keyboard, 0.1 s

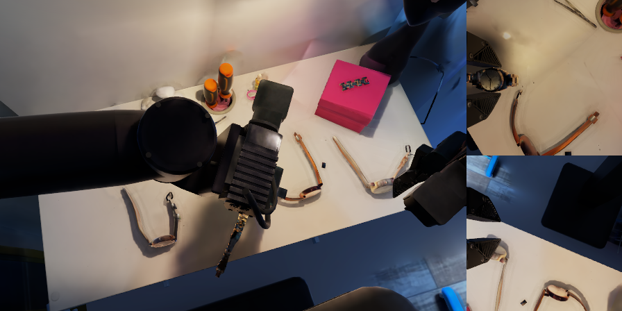R 295 609 144, -8 99 -6, -61 0 79, 22. L 28 634 154, 3 99 10, 96 0 -29, 33. Camera 698, 0 94 34, 100 0 0

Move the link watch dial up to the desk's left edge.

L> a1 r11 s1 i2 q1 x13
